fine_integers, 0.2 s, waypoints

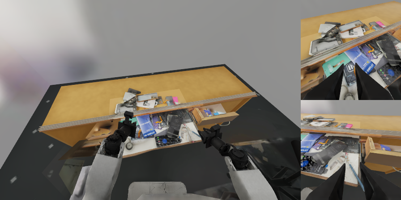R 424 -263 98, 83 32 -45, 36 -93 -1, 37. L 458 164 143, 77 -24 -58, -30 -95 0, 29. Base. Camera 160 59 727, 63 0 -77, 0 -100 0
42400,-26322,9843,-24774,-4541,-15236,3679,45799,16360,14285,26473,-4139,13595,2918,0,0,0

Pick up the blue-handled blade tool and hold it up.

41064,-29279,9916,-23680,-7749,-13595,3780,47037,12574,16154,25693,-5443,13084,2895,-22,-64,3
